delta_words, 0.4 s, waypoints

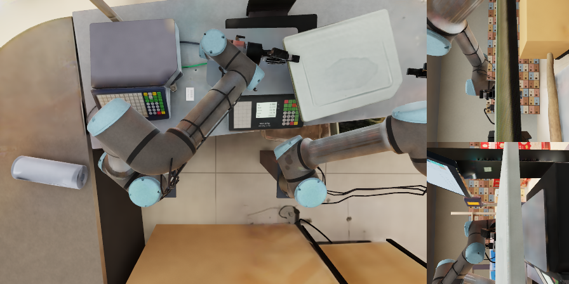R 650 966 161, -99 7 11, 6 100 -1, 83. L 257 982 197, 99 -5 -14, 5 100 -2, 21. Camera 1255, -2 100 -8, 100 2 0

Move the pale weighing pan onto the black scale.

R left 40 down 10 away 4 ccw 5 tipleft 3 close 10 L right 0 close 21
